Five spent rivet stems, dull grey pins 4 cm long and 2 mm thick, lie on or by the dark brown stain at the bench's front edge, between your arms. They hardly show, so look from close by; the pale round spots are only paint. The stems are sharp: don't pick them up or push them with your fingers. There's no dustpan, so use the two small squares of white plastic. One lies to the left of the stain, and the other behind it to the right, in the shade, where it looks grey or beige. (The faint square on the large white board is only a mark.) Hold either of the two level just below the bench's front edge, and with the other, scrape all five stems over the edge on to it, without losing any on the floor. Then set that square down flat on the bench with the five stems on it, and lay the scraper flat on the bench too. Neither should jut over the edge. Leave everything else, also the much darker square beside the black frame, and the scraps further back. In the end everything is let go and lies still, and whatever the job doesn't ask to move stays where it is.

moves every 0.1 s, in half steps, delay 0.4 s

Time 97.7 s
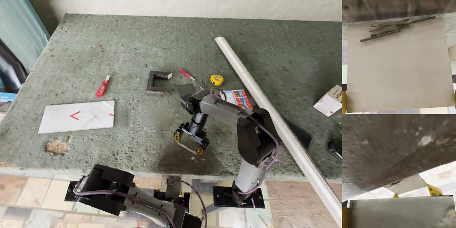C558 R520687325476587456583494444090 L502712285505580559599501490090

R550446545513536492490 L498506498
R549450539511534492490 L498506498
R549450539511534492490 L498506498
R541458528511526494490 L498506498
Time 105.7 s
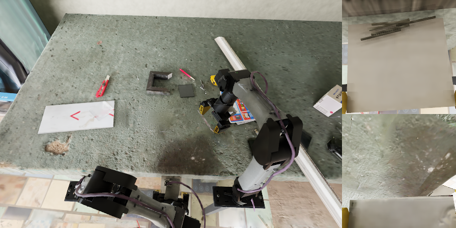C558 R542672348471595487547503412090 L501714284504579561600501491090

R520540552536472468490 L499448508508502501490
R521536555538472470490 L500442514508502501490
R521536557538472470490 L503448534506502497490
R521536557540474470490 L508454551503502495490
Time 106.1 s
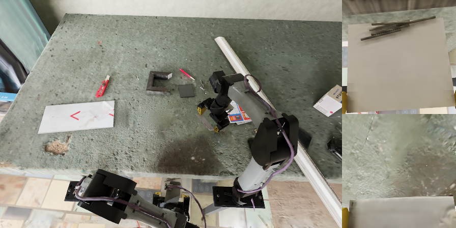C558 R543679354484599498561508421090 L502710282504577564600501491090

R519532560540472470490 L509464571503504495490
R517528560542472469490 L506476580504504497490
R518524564544472471490 L510484577504508497490
R516522564544472471490 L515484573503508495490
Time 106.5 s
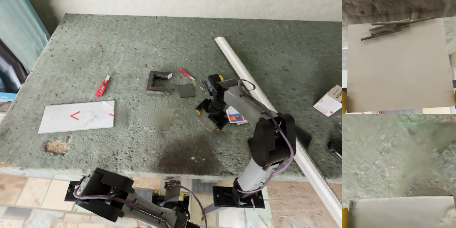C558 R545685359494599508571510430090 L501707284503576564600503492090

R516518566546472471490 L519482572503510493490
R515514571546472471490 L522480574505510493490
R513512571546474473490 L521482572505510493490
R511510571548474472490 L523482569505510493490
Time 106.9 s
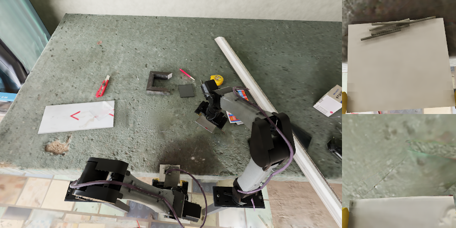C558 R548694364505597523582509444090 L500706298500577564600504494090

R511512571548474472490 L521484559505508493490
R511514569546474471490 L520486550505508493490
R507502560537482478490 L519484529505508493490
R505498556535484480490 L515486518503508493490
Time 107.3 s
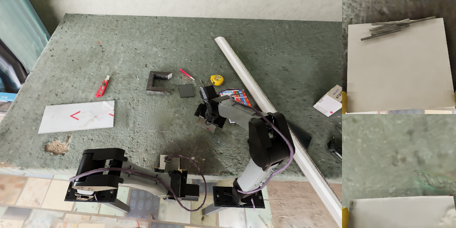C558 R550699370511592539590507457090 L500707309501578563600504494090

R504492552536486482490 L512488512499506494490
R507498545532488483490 L510488513499504494490
R506502536526494488490 L509490509497504494490
R505500530521498493490 L509490505495504495490
